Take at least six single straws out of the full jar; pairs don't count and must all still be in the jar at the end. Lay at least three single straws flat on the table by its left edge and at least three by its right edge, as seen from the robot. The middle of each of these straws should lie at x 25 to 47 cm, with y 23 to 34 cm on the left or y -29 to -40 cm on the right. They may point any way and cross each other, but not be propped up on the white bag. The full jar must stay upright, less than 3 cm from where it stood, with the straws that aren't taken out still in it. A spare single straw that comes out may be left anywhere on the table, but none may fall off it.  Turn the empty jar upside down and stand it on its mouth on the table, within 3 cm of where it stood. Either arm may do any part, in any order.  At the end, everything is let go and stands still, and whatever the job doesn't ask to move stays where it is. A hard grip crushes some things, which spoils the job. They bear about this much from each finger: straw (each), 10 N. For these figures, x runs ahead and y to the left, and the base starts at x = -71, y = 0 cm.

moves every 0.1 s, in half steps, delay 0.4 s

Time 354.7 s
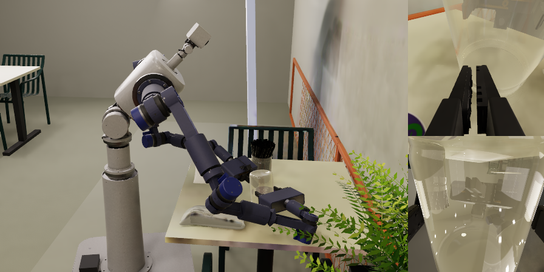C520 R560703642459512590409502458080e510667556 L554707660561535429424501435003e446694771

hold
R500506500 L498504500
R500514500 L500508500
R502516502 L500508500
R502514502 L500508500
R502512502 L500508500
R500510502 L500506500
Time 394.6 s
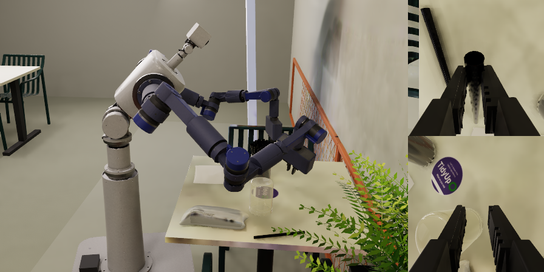C520 R584681641503586551570535437016e522642546 L588710765502600500515499401010e513655808

hold
hold
hold
hold
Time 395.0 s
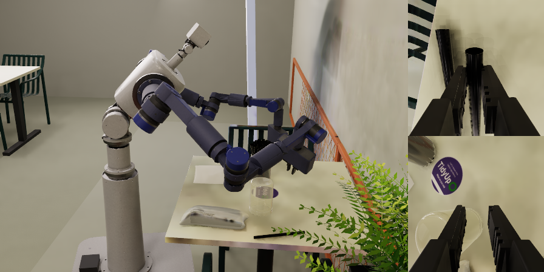C520 R584681641503586551570535437016e522642546 L593722772500600501527500404010e513655807

R499500506502498498500e500504502
R501502524506492497500e506516515
R500502546510482497500e514532536
R500502568515474496500e520544555
R496502586519468494500e520556569
R492502598525464493500e516564583
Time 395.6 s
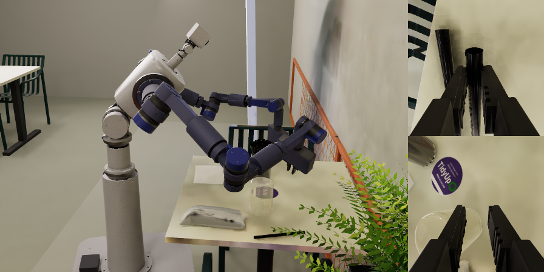C520 R585681641503585552571535439016e522643547 L593722772500600500527500404010e513655807

R487502607529462491500e511568592
R481500610533464492500e504568597
R477496608535466490500e498566600
R473496604537468490500e492560602
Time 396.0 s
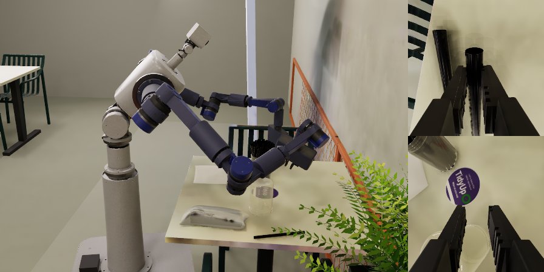C520 R584681656495578562583538460016e525652558 L593722772500600500527500404010e513655806

R470494595535472492500e488552597
R472494581533476494500e486542587
R476494568529482495500e485532573
R480494550521488496500e487522555
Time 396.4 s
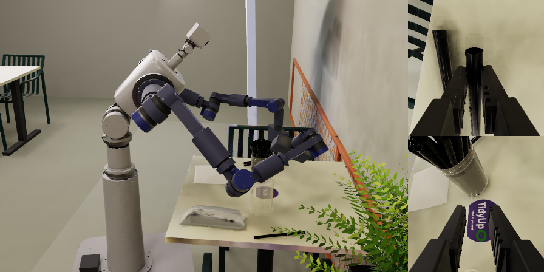C520 R581681678482562576593536493016e526666578 L593722772500600500527500404010e513655806

R488494529512492497500e492512533
R495498511e496504514
hold
hold
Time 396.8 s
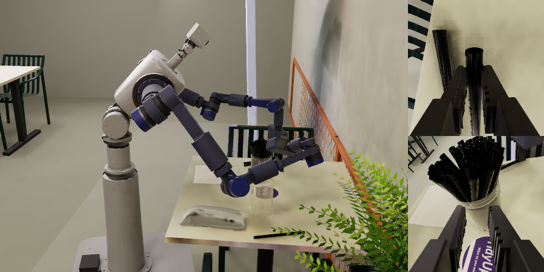C520 R575680694472545585594530516016e523674594 L593722772500600500527500404010e513655806

hold
hold
R499506510500502502500 L502502500
R496512520500504502500 L502504500
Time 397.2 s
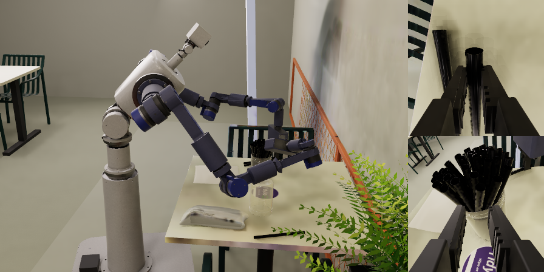C520 R574680696470542585594529519016e522676598 L593722772500600500527500404010e513655806

R493514523500506502500 L500506498
R493514523 L500506500
R493514523498504502500 L500506500
R493514523498504504500 L500506500
R493514523500504502500 L500506500
R493512523 L500510500
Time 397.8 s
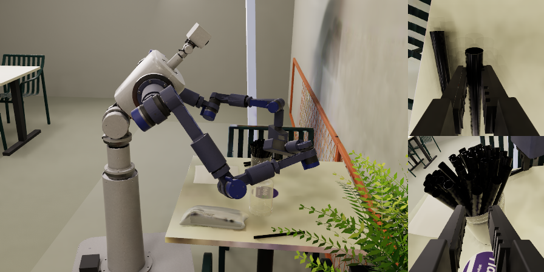C520 R574682700472542586594530516016e520677599 L593722771501600500527500404010e513655806

R493512523 L500514500
R493512523 L500514500
R496506514500500500492 L500508500500498500508
R500500504500500500492 L500502500500498500508
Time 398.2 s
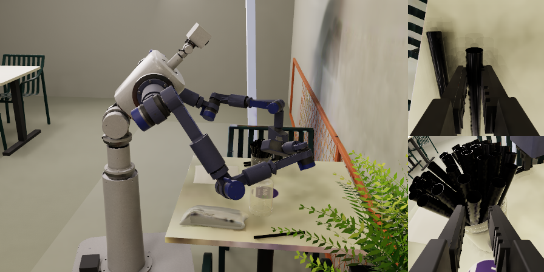C520 R573685705474542587594531513016e519679602 L593724771500600500527500404010e513656806

L500498500500500500505
hold
hold
hold
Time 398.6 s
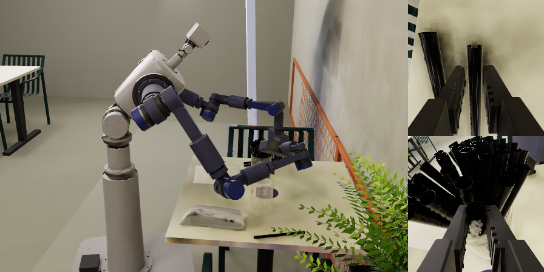C520 R571687708474542587594531513011e518680604 L593726771500600500527500404015e513656805

R502494498 L500490500501504494500
R504490498 L500482500499508488500
R509474495 L475468493498514480500
R513460493 L452456484499518474500
R515458492 L444460483499520472500
R515460494 L448460484499520472500
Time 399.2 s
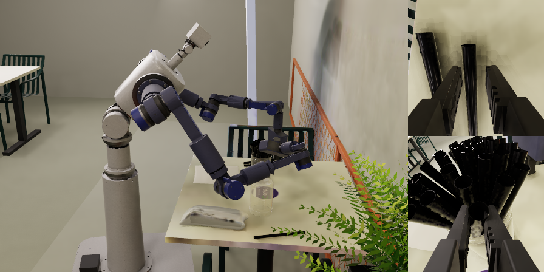C520 R571686708474542587594531513009e518679604 L593725770504600500525499403017e511658808

R515462494 L448462482499520472500
R513462493 L450462478500520470500
R513462491 L451464476500520470500
R513460491 L451464474499522472500
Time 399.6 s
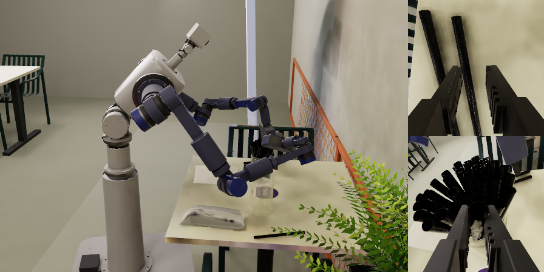C520 R574680707474542587594532513009e521676604 L585715766523597497511494401017e502668820

R515460494 L453462472499522472500
R515460494 L453462470500520470500
R513462493 L456462466500520470500
R513462493 L456462463499522472500
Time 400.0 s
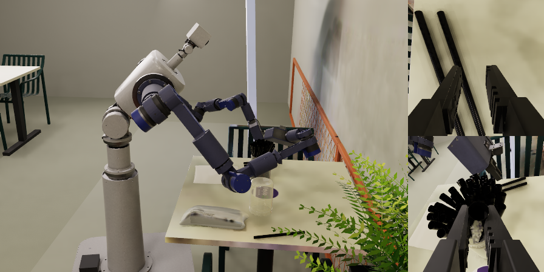C520 R576672706474542587594531513009e525673604 L575707761543590492494494400017e492675828

R515462492 L458462461499522472500
R515460492 L460462461500520470500
R513460493 L463462457500520470500
R513460493 L465462456498522469500
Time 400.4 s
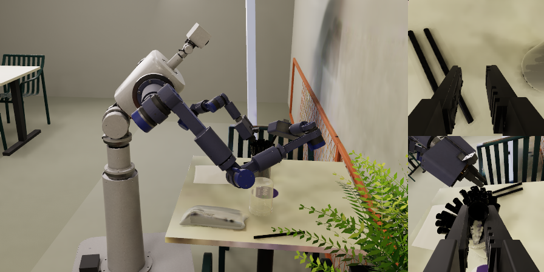C520 R579664704474542587594531513009e529669604 L565698754560578483477496403017e483679834

R513462493 L467462454498522469500
R513462493 L469462454499520472500
R513462493 L472460450499520472500
R515460492 L476460449500520470500
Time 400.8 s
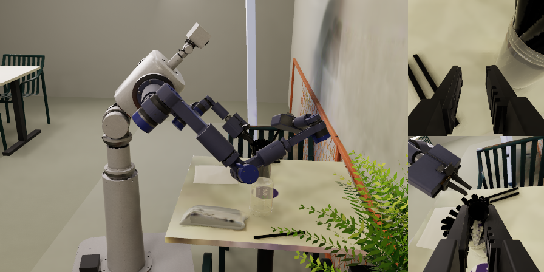C520 R582656703474542587594531513009e532664605 L557690744573563472462503407017e477682838

R509476495 L485478470500512482500
R502492500 L495496493
hold
hold
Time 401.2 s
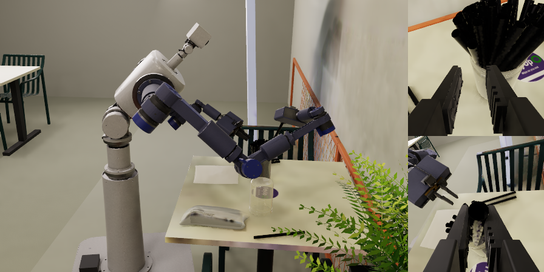C520 R585648701474542587594531513009e536660605 L551681734579545460450512414017e472683840

hold
R509520475488506501500e500500482
R530572405459522503500e499496437
R553620315427542507500e494492386
R564636240408560507500e486480355
R559612207409568503500e476472350
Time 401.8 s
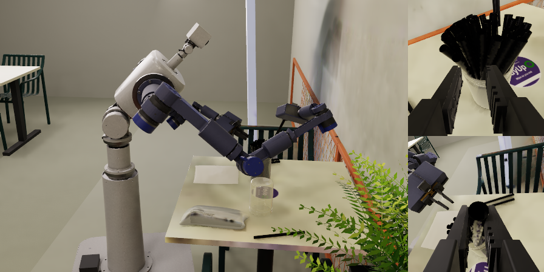C520 R586646700474543586594531512009e537657603 L550679731580541457448515416017e471683841

R539572233423564501500e471470373
R518532321452544498500e478478419
R505508428482516498500e490490469
R500502486
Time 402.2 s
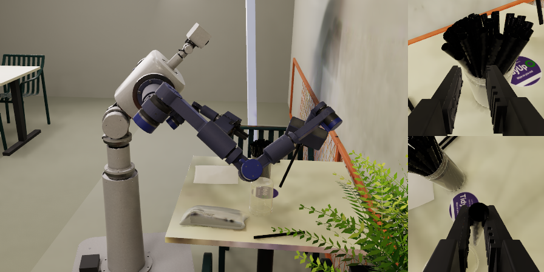C520 R597670659496582557588530462009e536655583 L550679732580541457448515416017e471683841

hold
hold
hold
R501520494496508504500e498508504
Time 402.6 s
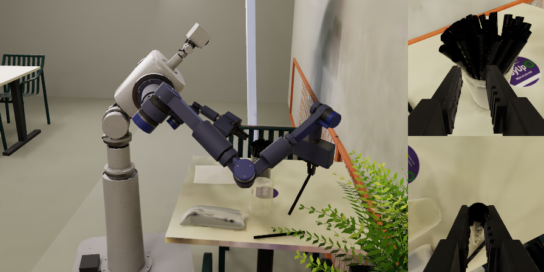C520 R601677627508595529574514434009e531652566 L550679731580541457447515416017e471683841

R495574477489530511500e483532506
R483636458480554518500e465560508
R467672442473566521500e449574508
R455674438472566519500e443574509
R450646444474554513500e447564508
R462592461483534508500e463540506
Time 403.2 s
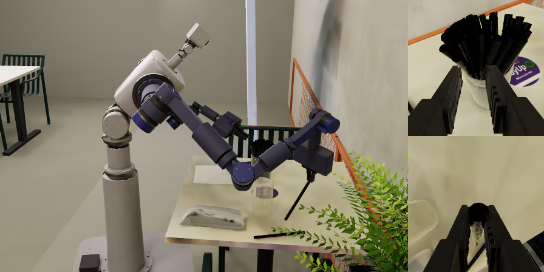C520 R600688623507597523561514422009e528656567 L550679731580541457447515416017e471683841

R484538484494512503500e486516502
R498506498
hold
hold
